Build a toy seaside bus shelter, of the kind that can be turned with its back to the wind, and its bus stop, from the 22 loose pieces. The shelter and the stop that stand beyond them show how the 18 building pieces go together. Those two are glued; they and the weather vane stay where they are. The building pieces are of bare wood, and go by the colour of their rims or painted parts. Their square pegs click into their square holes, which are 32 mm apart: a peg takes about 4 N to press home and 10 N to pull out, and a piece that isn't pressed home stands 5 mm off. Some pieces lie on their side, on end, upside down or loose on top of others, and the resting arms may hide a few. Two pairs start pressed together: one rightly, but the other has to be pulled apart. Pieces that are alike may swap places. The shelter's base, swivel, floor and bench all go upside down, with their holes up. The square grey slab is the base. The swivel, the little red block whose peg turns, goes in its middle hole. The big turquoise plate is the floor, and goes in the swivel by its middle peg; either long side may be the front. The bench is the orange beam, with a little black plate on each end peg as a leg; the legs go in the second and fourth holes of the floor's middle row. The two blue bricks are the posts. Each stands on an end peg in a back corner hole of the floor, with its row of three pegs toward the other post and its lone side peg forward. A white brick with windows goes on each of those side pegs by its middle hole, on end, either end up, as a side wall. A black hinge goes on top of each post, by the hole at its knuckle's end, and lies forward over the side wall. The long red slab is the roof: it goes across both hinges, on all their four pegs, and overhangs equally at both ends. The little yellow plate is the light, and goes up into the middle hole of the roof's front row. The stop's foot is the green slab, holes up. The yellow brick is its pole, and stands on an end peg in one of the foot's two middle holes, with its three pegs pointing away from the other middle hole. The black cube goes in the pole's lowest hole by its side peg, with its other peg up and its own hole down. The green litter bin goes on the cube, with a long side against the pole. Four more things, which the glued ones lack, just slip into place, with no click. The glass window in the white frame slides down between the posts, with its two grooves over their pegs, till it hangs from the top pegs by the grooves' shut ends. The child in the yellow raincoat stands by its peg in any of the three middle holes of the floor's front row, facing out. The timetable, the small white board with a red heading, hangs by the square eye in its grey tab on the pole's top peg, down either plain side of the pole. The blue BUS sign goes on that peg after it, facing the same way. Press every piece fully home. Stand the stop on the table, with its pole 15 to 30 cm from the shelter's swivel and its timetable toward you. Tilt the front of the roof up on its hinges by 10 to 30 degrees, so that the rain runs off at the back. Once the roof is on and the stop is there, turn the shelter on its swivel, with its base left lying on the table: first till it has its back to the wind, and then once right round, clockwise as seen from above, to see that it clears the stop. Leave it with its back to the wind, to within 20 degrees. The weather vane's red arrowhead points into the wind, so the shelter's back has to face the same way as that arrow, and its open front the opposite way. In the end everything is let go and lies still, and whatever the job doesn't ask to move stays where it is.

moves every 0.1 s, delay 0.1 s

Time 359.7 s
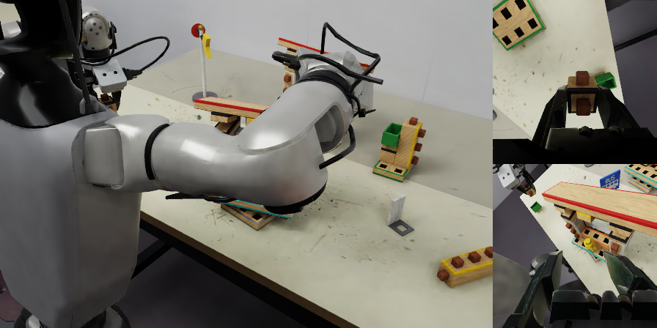C534 R512579398457562566590537523050e509547330 L433602459502600499420500440031e395563433

L506510523501447500490
L505519523501448500490
L505522524502447500490
L505527525502449500490e531510510
L504530525503451501490e534510508
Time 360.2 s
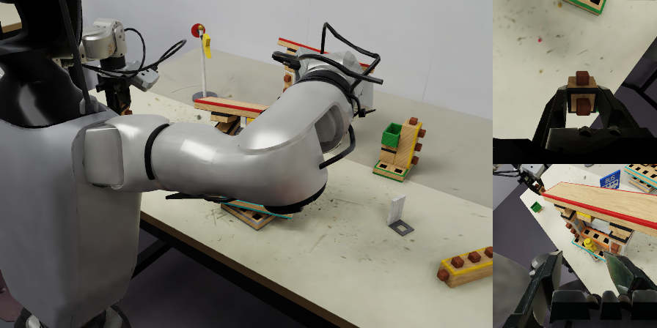C534 R512579398457562566590537523050e509547330 L437611468501600498484498401031e406568438

L501535520501458500490
L500537516501466501490
L499529512502478500490
L498522509502487499490
L498511507502494499490
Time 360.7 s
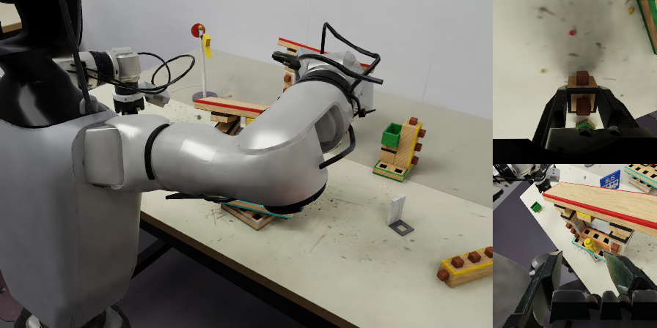C534 R512579398457562566590537523050e509547330 L439627474499600499534500406031e419575439

L502502505
L503497504
L504496503
L504496503
L504496503
